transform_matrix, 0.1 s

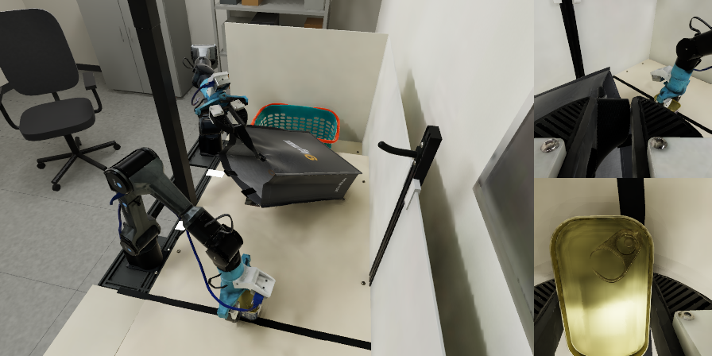R 308 -369 23, 8 1 -100, -10 -99 -1, 56. L 210 -8 331, 67 -71 -23, -73 -69 1, 25. Camera 464 -750 825, -16 73 -67, 98 22 0
right matrix: 0.992 -0.101 0.081 0.308 -0.101 -0.995 0.005 -0.369 0.080 -0.013 -0.997 0.023; gripper: 0.056
left matrix: 0.168 -0.726 0.666 0.210 -0.163 -0.687 -0.708 -0.008 0.972 0.010 -0.234 0.331; gripper: 0.025

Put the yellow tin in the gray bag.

right matrix: 0.992 -0.101 0.080 0.308 -0.102 -0.995 0.005 -0.369 0.079 -0.013 -0.997 0.023; gripper: 0.015
left matrix: 0.178 -0.714 0.677 0.214 -0.177 -0.700 -0.692 -0.006 0.968 0.003 -0.251 0.325; gripper: 0.000
